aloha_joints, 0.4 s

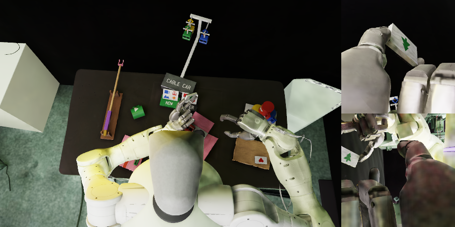R joints -23 -59 114 125 -109 5 36, 323 -197 313, 11 74 -66, -79 -34 -51, 44, tips -35 -69 202, -32 -121 202, -16 -76 100, 4 -80 92, 22 -87 79. L joints 43 -29 15 92 23 18 19, 440 -51 283, 33 -34 88, 44 -77 -46, 56, tips -40 73 198, -40 141 198, -12 79 98, 5 80 91, 25 86 80. Camera 5 4 1310, 34 2 -94, 4 -100 -1
[0.743, -0.514, 0.258, 1.610, 0.406, 0.316, 0.335, 0.59, -0.040, 0.073, 0.198, -0.040, 0.141, 0.198, -0.012, 0.079, 0.098, 0.005, 0.080, 0.091, 0.025, 0.086, 0.080, -0.399, -1.023, 1.994, 2.189, -1.907, 0.090, 0.630, 0.47, -0.035, -0.069, 0.202, -0.032, -0.121, 0.202, -0.016, -0.076, 0.100, 0.004, -0.080, 0.092, 0.022, -0.087, 0.079]

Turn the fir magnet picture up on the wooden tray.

[0.769, -0.397, 0.199, 1.584, 0.571, 0.177, 0.400, 0.13, -0.040, 0.073, 0.198, -0.040, 0.141, 0.198, -0.012, 0.079, 0.098, 0.005, 0.080, 0.091, 0.025, 0.086, 0.080, -0.399, -1.023, 1.994, 2.189, -1.907, 0.090, 0.630, 0.49, -0.035, -0.070, 0.202, -0.032, -0.120, 0.202, -0.015, -0.076, 0.100, 0.004, -0.080, 0.092, 0.022, -0.087, 0.079]
